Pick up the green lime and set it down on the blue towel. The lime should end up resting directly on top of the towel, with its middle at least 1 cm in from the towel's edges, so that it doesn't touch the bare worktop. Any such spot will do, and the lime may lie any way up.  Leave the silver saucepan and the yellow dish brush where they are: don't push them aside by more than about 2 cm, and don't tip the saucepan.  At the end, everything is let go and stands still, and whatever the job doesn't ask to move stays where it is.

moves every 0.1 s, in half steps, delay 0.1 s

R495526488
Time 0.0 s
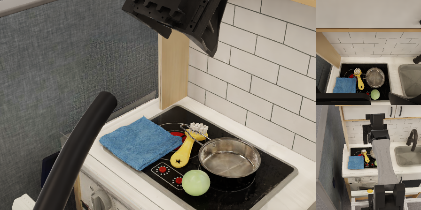C534 R512566383553567552571499429074

R488552477499502502500
R482580466496504505500
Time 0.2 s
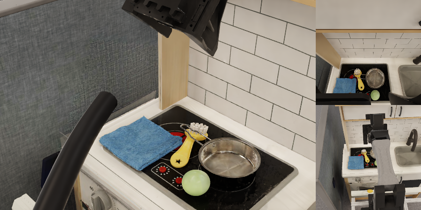C534 R511566383554566553571499429074

R483602459492506509500
R487604460492508509500
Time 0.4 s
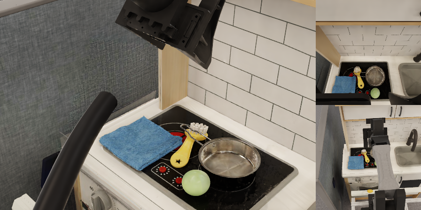C534 R509571380554566552570499429074

R490602462493508508500
R490598465495508506500
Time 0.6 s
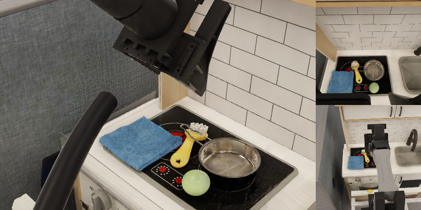C534 R508579377554568550569499428074

R492598467498508506500
R494572476499506504500
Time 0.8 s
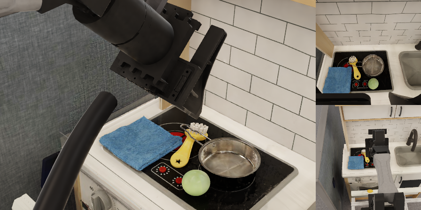C534 R507585375553570548568499427074

R497572479499506504500
R500570484
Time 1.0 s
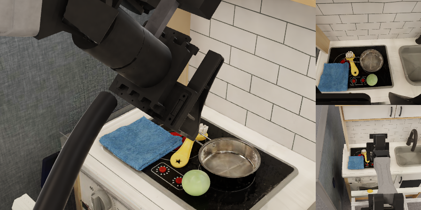C534 R507591372553571546567499425074

R497578482499506504500
R493576481496504507500
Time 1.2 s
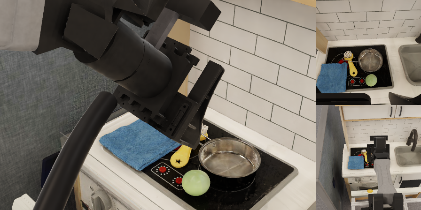C534 R507595372554570546566499425074

R495554488498502506500
R501548493
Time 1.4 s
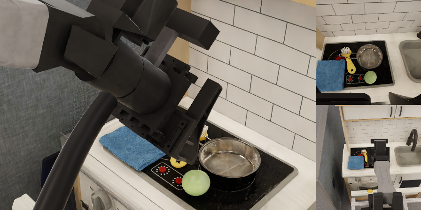C534 R507599370554571545565499424074

R501550496
R498558493496502507500
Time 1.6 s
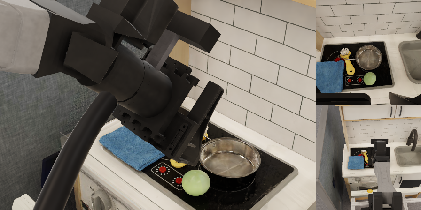C534 R508599371556569546565499424074

R494562492494500510500
R492560491494500510500
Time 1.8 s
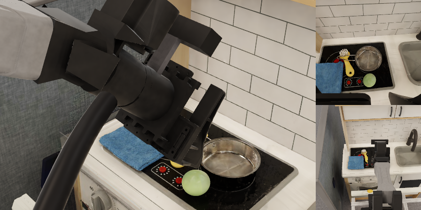C534 R508601371556569546564499424074

R492556491494500510500
R492556491494500510500
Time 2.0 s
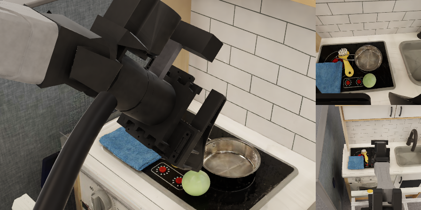C534 R509603371556569546564499423074

R491556489494500510500
R489552488494500510500
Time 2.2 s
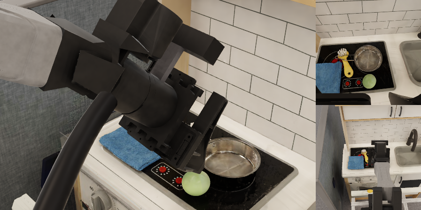C534 R510604372556569546564499423074

R486548485494500510500
R485542487494500510500
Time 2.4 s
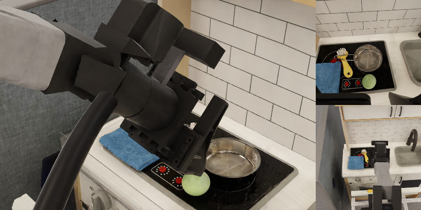C534 R510605372557569546564499423074

R483542486494500510500
R483544486492500512500
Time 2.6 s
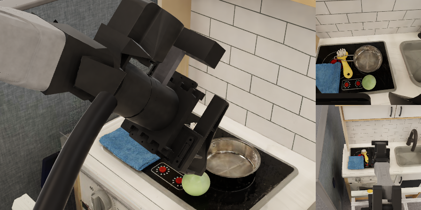C534 R510604372557568546564499423074

R482544484492500512500
R483538486494500510500
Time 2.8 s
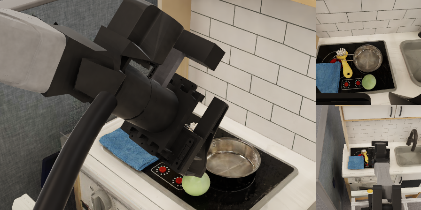C534 R510606371556569545564499423074

R489522491496500507500
R496508499
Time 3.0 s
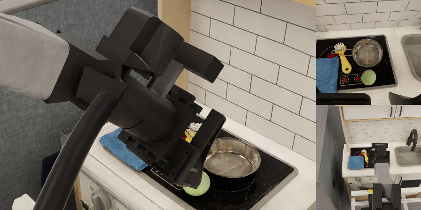C534 R508609370554572544564499423074

hold
hold
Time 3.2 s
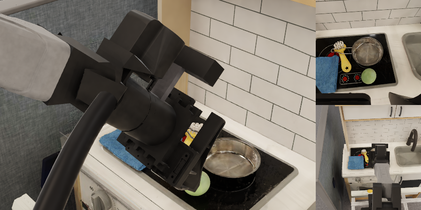C534 R508610370554572544564499423074

hold
hold
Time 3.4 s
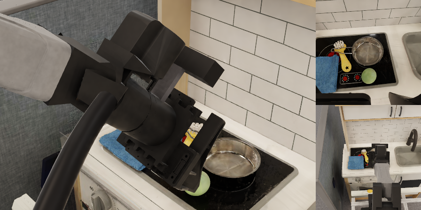C534 R508610370553572544564499423074

R514516515
R528534526
R537546537
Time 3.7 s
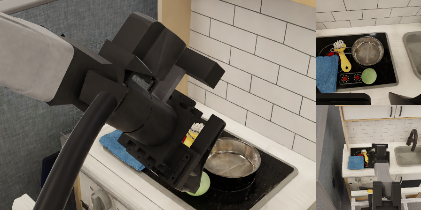C534 R508612370552574543564499423074

R544540543505500494500
R546524545510500488500
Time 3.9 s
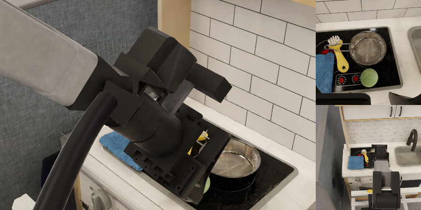C534 R510618372550576541564499423074

R546514542512500486500
R538504535512500486500
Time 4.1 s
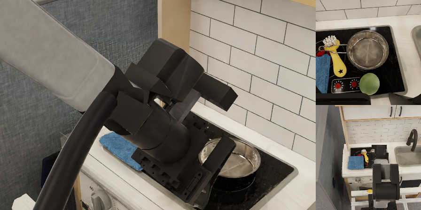C534 R512622374550576541564499423074

R531500529510500488500
R520494523508500491493
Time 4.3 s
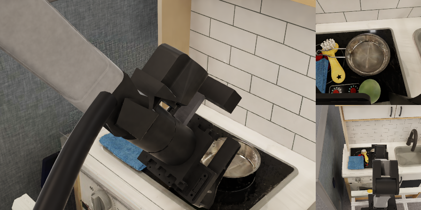C534 R515624376552574542564499423074

R514492517507500492493
R508492512504500495487
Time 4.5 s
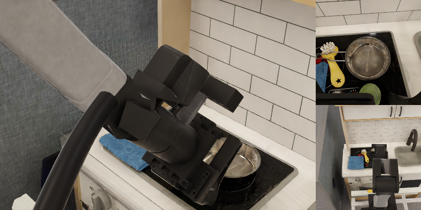C534 R516624377553573543564499423067

R506494508504500495487
R505496507503500497487
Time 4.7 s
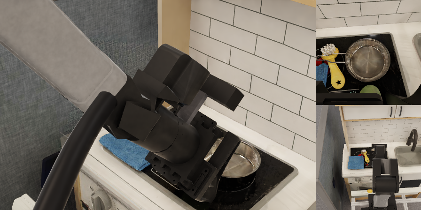C534 R516623377553572544564499423054

R505496507503500497487
R503498505501500498487
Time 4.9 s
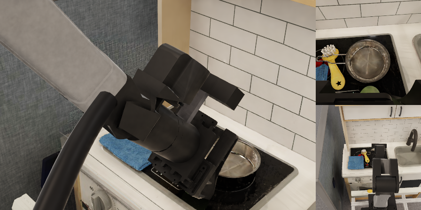C534 R517623377554572544564499423045

R500500503500500500487
R500500503500500500493
